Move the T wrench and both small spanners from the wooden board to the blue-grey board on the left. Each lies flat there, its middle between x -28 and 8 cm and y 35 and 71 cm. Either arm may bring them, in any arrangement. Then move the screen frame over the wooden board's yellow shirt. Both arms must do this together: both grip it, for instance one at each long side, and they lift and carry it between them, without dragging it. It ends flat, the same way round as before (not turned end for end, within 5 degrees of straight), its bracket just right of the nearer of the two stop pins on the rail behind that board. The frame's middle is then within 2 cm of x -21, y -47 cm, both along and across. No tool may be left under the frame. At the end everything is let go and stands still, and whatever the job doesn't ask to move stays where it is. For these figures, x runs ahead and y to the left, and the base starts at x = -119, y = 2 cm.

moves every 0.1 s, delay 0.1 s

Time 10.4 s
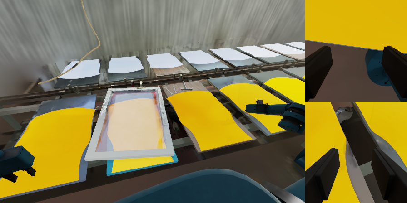C540 R648641396511569571599500485038e680593278 L362652302500600501593500537058e369633255 E480540

B518507505
B518507505
B518506505
B518506505
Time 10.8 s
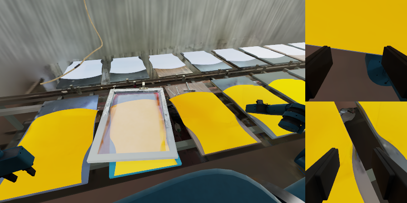C540 R648641396511569571599500485038e680593278 L362652302500600501593500537058e369633255 E480540

B518506506
B518506506
B519506506
B519506506
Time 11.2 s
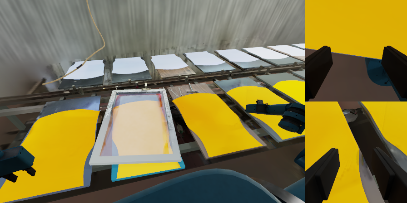C540 R648641396511569571599500485038e680593278 L362652302500600501593500537058e369633255 E480540

B519506505
B518507505
B518507505
B518507505
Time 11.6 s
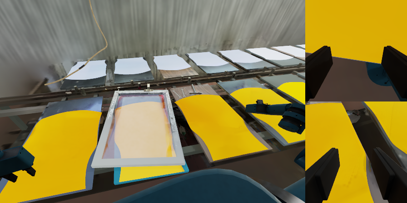C540 R648641396511569571599500485038e680593278 L362652302500600501593500537058e369633255 E480540

B518506505
B518506506
B518506506
B518506505
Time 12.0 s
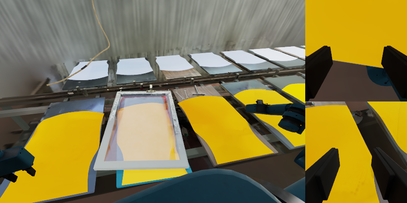C540 R648641396511569571599500485038e680593278 L362652302500600501593500537058e369633255 E480540

B518506505
B519506506
B519507506
B519507505
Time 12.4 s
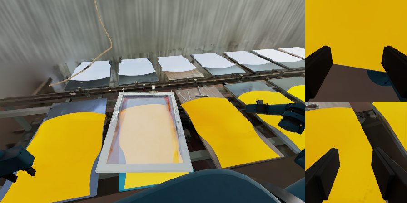C540 R648641396511569571599500485038e680593278 L362652302500600501593500537058e369633255 E480540

B518507505
B518506505
B518506505
B518506506
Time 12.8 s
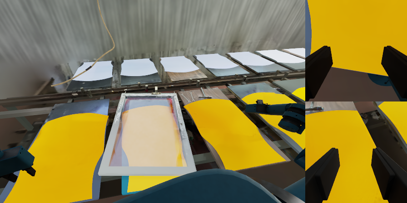C540 R648641396511569571599500485038e680593278 L362652302500600501593500537058e369633255 E480540

B518506506
B518506506
B518506505
B519506505
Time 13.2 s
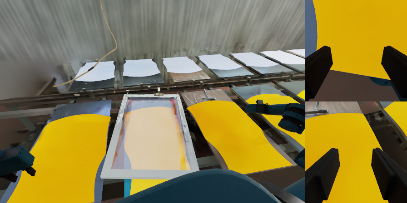C540 R648641396511569571599500485038e680593278 L362652302500600501593500537058e369633255 E480540

B519507505
B519507506
B518507506
B518506506
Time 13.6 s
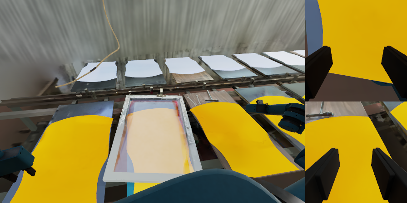C540 R648641396511569571599500485038e680593278 L362652302500600501593500537058e369633255 E480540

B518506505
B518506505
B518506505
B518506505
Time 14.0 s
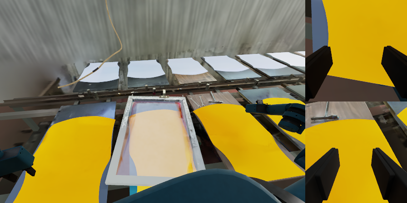C540 R648641396511569571599500485038e680593278 L362652302500600501593500537058e369633255 E480540

B518506506
B519506506
B519506505
B519506505
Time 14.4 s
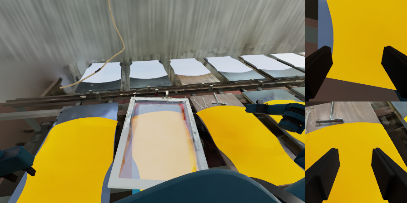C540 R648641396511569571599500485038e680593278 L362652302500600501593500537058e369633255 E480540

B518506505
B518507505
B518507506
B518507506
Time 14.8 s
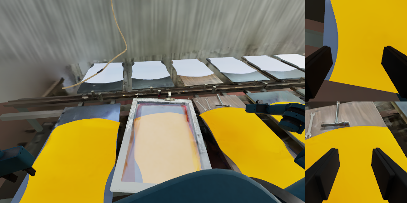C540 R648641396511569571599500485038e680593279 L362652302500600501593500537058e369633255 E480540

B519506506
B519506506
B518506505
B518506505
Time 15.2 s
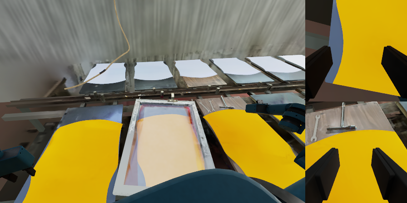C540 R648641396511569571599500485038e680593278 L362652302500600501593500537058e369633255 E480540

B518506505
B518506505
B519506506
B519506506
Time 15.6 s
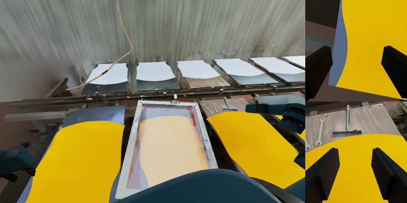C540 R648641396511569571599500485038e680593278 L362652302500600501593500537058e369633255 E480540

B518506505
B514505504
B509503502
hold
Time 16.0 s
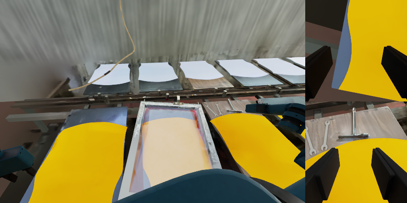C540 R648641396511569571599500485038e680593278 L362652302500600501593500537058e370633254 E480540

hold
hold
hold
R501504503e499501502
R503516513499500501500e495508509
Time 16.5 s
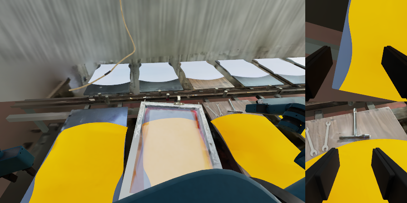C540 R648642396511569571599500485038e679595280 L362652302500600501593500537058e369633255 E480540

R504529526498500501500e490516520
R505536538498500501500e485520529
R504537547e481520536
R506530554e479516541
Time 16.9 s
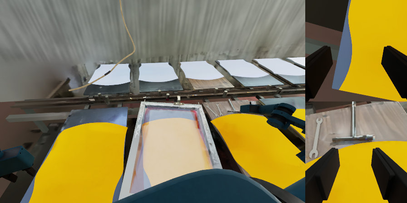C540 R650655409510571569599501485038e675600288 L362652302500600501593500537058e369632255 E480540

R509522553e479511540
R508511550502500499500e480506538
R506503540503500499500e484502529
R505499525e490500518
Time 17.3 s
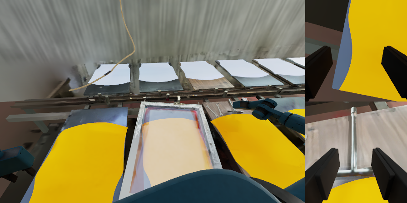C540 R653663430510570570599500485038e667604304 L362652302500600501593500537058e369632255 E480540

R502498510e496499507
R500498502
hold
hold
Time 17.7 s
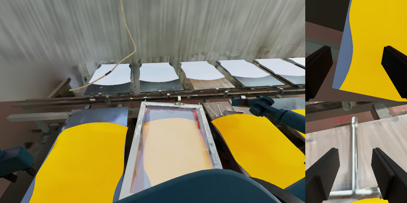C540 R654663435511570571599500485038e664605308 L362652302500600501593500537058e369632255 E480540

hold
R500506501
R500511503501500499500
R500513504
R499514503
R499513503
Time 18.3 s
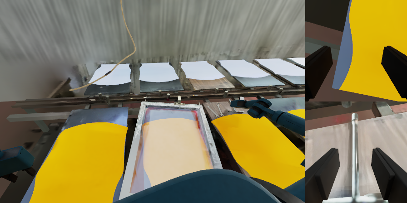C540 R654668436511569572599500485038e662607309 L362652302500600501593500537058e369632255 E480540

R500512503500499500500
R500507502
R500504500
R500504500
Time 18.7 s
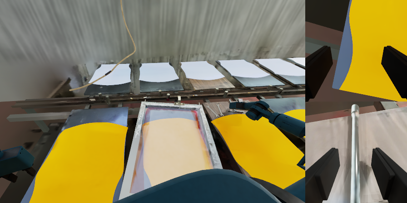C540 R654672437510569572599500486038e661609309 L362652302500600501593500537058e369632255 E480540

R500504500
R500502500500500500463
R500500500500500500463
R500499500500500500476
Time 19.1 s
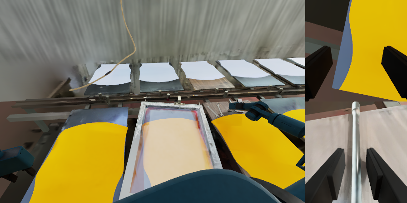C540 R654673437510569572599500486018e661610309 L362652302500600501593500537058e369632255 E480540

R500500500500500500490
R500500500500500500490
R500499500500500500490
R500493500
R500487500
R500486500
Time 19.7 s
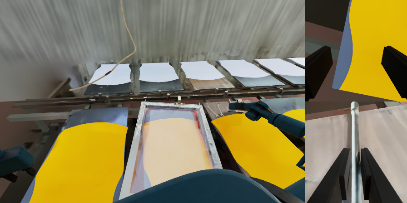C540 R654671437510569572599500486012e661609309 L362652302500600501593500537058e369632255 E480540

R500486500
R500485500
R500485500
R500485501
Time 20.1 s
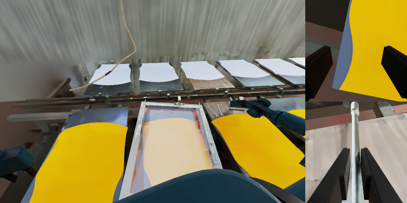C540 R654666437510569572599500486012e663606309 L362652302500600501593500537058e369632255 E480540

R500488501
R500494500
hold
hold
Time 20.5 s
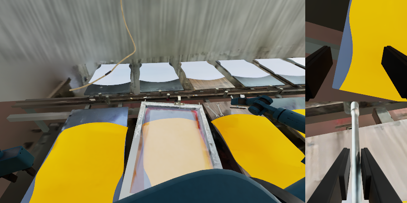C540 R654662437510569572599500486012e663605310 L362652302500600501593500537058e369632255 E480540

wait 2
R484499502499498501490e497501504
R440496506499493503490e487504515
R387489508499486505490e476507528
R347478501498480505490e465506540
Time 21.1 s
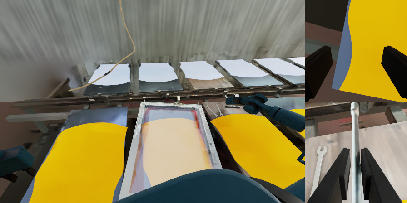C540 R629661439500571571600503496012e658606316 L362652302500600501593500537058e369632254 E480540

R328463488499476504490e457501547
R399475490501485502490e474499528
R405471480501485500490e472495528
R371456460501478498490e458488541
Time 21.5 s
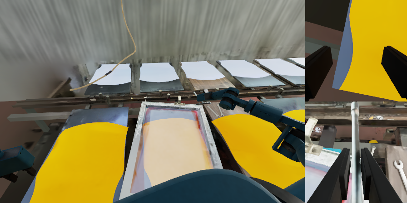C540 R574649432480571567597506523012e643605332 L362652302500600501593500537058e369633254 E480540

R375451451504476497490e457483540
R411459457505482496490e465482531
R450476471503489497490e478488518
R482491489501496499490e492495506
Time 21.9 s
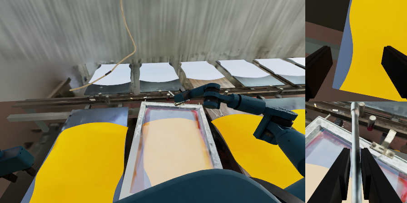C540 R533633414464569563587500549012e631601343 L362652302500600501593500537058e369632255 E480540

R497498499
R500500500
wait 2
R495501501500499500490e497500501
R480508503499496500490e486503505
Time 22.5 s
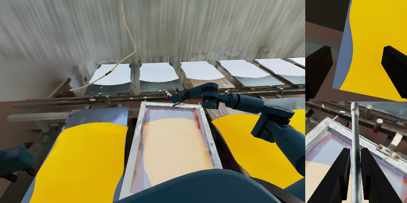C540 R533633414464570562587500550012e627600345 L362652302500600501593500537058e369632255 E480540

R461517504498493500490e472508509
R444524503497491500490e458511511
R430529501497490500490e446513511
R417531496497488501490e437514508
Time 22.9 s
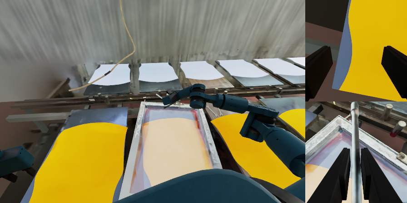C540 R514641416458571556581501559012e614603348 L362652302500600501593500537058e369632255 E480540

R408532490498486501490e430513504
R408530485499486500490e427511499
R406528477500486500490e425508493
R412524473501487500490e429505488
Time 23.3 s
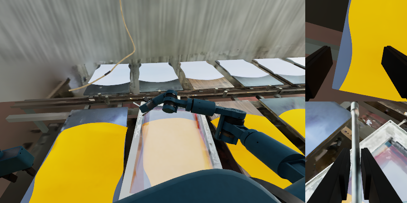C540 R476654412447572545567503574012e585609349 L362652302500600501593500537058e369632255 E480540

R420518470502488500490e435503484
R431513472502490501490e443501482
R442509472502491501490e453499482
R457506478502493501490e465498485
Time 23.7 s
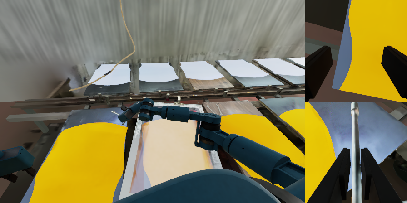C540 R440662399439570537552500586012e558610342 L362652302500600501593500537058e369632254 E480540

R476502487501496500490e480498491
R491500494e492499496
R498499498
hold
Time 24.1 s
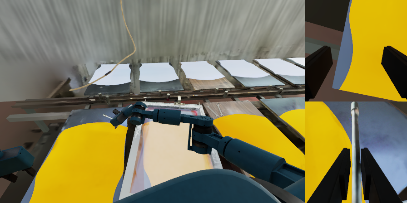C540 R434663395437570535549500587012e551610339 L362652302500600501593500537058e369632255 E480540

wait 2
R500506500
R500512500
R500514500
R499514500e499496502
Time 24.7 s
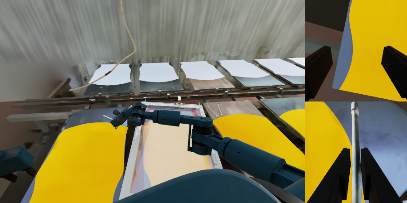C540 R434666396437569535549500587012e550610338 L362652302500600501593500537058e369632255 E480540

R499512500e500494504
R501508500
R501504500
R500504500
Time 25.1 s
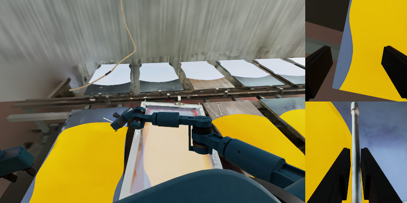C540 R433670395437570535548500588012e550610338 L362652302500600501593500537058e369632255 E480540

R500504500
R500502499500500500515e501494504
R500500500500500500515e502494505
R500499501501500500509
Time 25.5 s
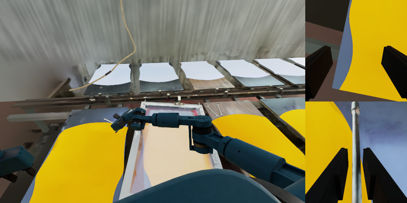C540 R433672395437570535548500587026e550609338 L362652302500600501593500537058e369632255 E480540

hold
hold
hold
R500493500
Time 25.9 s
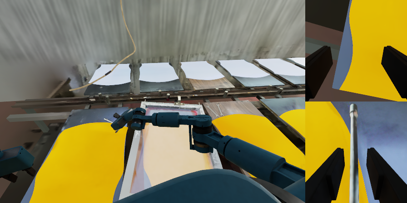C540 R433672395437569535549500587026e550609339 L362652302500600501593500537058e369632255 E480540

R500487500
R500485501
R500485501
R500486500
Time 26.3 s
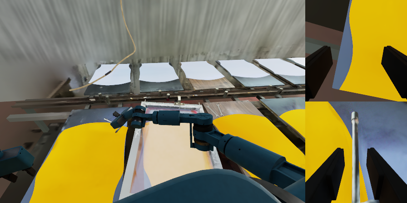C540 R433666395437569535549500587026e551607341 L362652302500600501593500537058e369632255 E480540

R500485500
R500485500
R500488501
R500495501
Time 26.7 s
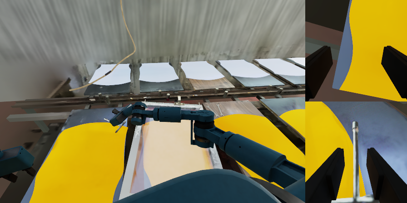C540 R433661395437569535549500587026e552605342 L362652302500600501593500537058e369632255 E480540

hold
hold
hold
R505500501499501499500e503501501
R520500503497504499500e515505504
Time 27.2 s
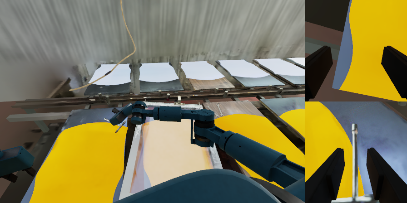C540 R434661395437569535549500587026e554605343 L362652302500600501593500537058e369632254 E480540

R540499507495507499500e531510507
R560497513493510498500e545514508
R576490518493512498500e555515507
R590479522494515499500e564516504
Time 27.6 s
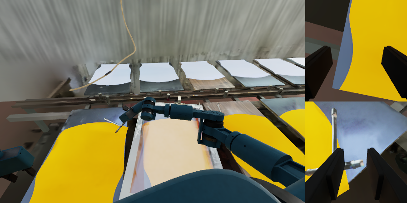C540 R454659399444574536559506580026e568609345 L362652302500600501593500537058e369632255 E480540

R604471525497518499500e569515499
R612465524500519499500e571512494
R616463521501519498500e568508490
R612460517503519499500e562505487
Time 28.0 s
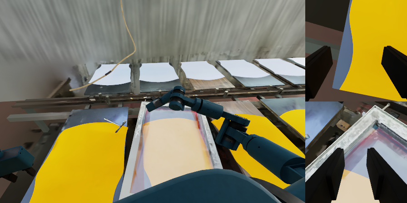C540 R506644410459577549581506559026e599615344 L362652302500600501593500537058e369632255 E480540

R598464511504518499500e552502487
R575471504504513499500e538500489
R545482503503508499500e523499493
R516494500501503499500e508499498
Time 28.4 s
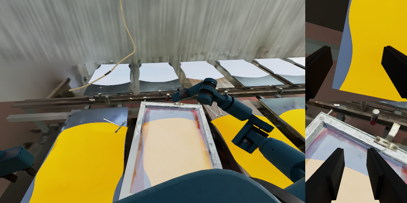C540 R539632413471575560591502541026e616616341 L362652302500600501593500537058e369632254 E480540

R502498500
hold
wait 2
R521511509498505501500e511503493
R578538528495516502500e537510475
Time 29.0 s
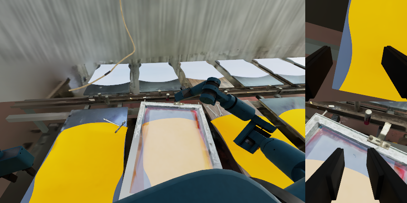C540 R542633415473575560592503538026e622617337 L362652302500600501593500537058e369632255 E480540

R644561539494528500500e564511455
R599540521497518499500e542505470
R618537512498519497500e545499464
R660540510498525496500e556493454
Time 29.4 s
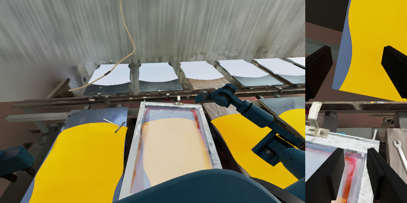C540 R586651426490578562599505511026e638619325 L362652302500600501593500537058e369632255 E480540

R600522501499515496500e533493473
R552509497500508497500e516495486
R528504499500504499500e509497492
R509501499
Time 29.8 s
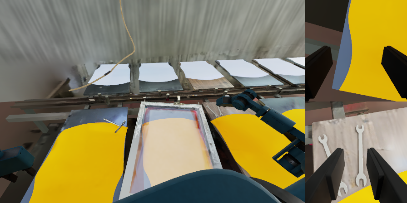C540 R627660427507579561599500489026e651618315 L362652302500600501593500537058e369632255 E480540

hold
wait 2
R500503500e499501499
R501511500e499503497
R501513499e499503496
